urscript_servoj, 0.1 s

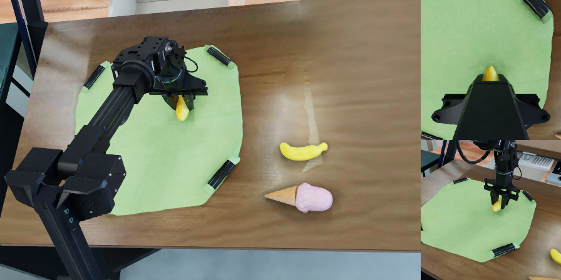R joints -4 25 2 0 62 -4, 378 -21 29, -4 1 -100, -1 -100 -1, 21. Camera -9 -261 730, 40 23 -89, 11 -97 -21
servoj([-0.0687, 0.4328, 0.0269, 0.0006, 1.0900, -0.0697])
rq_move(159)

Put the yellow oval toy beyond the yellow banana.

servoj([-0.0692, 0.3767, -0.0270, -0.0005, 1.1605, -0.0697])
rq_move(188)
